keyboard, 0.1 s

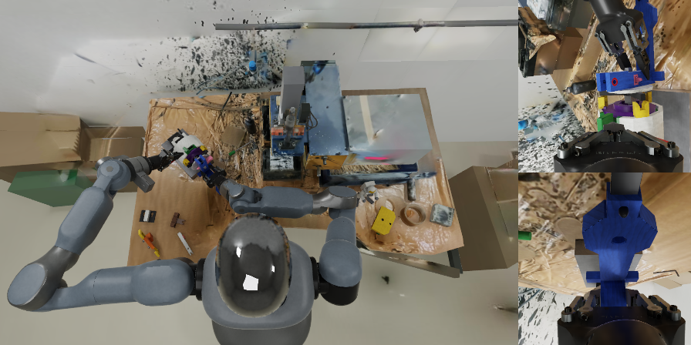R -248 1165 466, -60 51 62, -72 0 -70, 34. L -319 1050 484, 50 67 56, -53 74 -42, 0. Camera 1283, -1 93 36, 100 1 0

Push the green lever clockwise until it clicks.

R> a1 w1 x16
